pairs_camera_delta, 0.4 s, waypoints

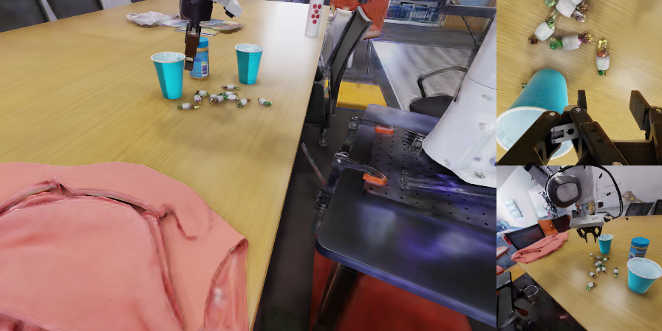R -158 -274 765, -25 78 57, 12 61 -78, 48. Camera 378, 5 -80 -60

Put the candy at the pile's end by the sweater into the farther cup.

position x=-19 y=+92 z=+57 rotation rx=-0.7 ry=+1.0 rz=+1.1 grip=-1
